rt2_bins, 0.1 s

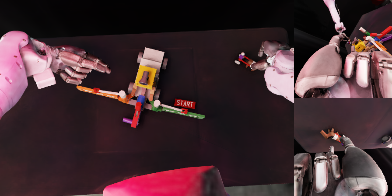R 508 -405 84, 2 -1 -100, -74 67 -2, 37, tips -54 -65 200, -50 -111 201, -28 -75 101, -8 -76 93, 11 -84 84. L 474 120 251, -55 -84 -3, 23 -11 -97, 47, tips -52 67 197, -51 125 197, -28 79 97, -7 80 91, 12 87 82. Camera 240 24 946, 20 -2 -98, -11 -99 0

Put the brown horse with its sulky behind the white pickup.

0 128 128 128 128 128 128 149 128 128 128 128 128 128 128 128 128 128 128 128 128 128 128 128 128 128 128 128 128 127 128 128 128 128 128 128 128 128 128 128 128 128 128 128 128
